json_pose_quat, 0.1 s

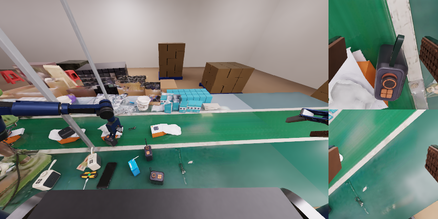R 248 -512 493, 57 -3 -82, -53 -78 -34, 75. L 477 369 133, 6 10 -99, -96 27 -3, 67. Base. Camera 19 1 760, 79 -1 -62, -1 -100 0
{"right": {"position": [0.248, -0.512, 0.493], "rotation": [0.084, -0.898, 0.322, -0.287], "gripper": 0.075}, "left": {"position": [0.477, 0.369, 0.133], "rotation": [0.057, -0.603, 0.796, 0.022], "gripper": 0.067}, "base": [0.000, 0.000, 0.000]}

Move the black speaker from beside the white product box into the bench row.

{"right": {"rotation": [0.084, -0.899, 0.321, -0.287]}, "left": {"position": [0.480, 0.425, 0.136], "rotation": [0.074, -0.674, 0.734, 0.027], "gripper": 0.068}}
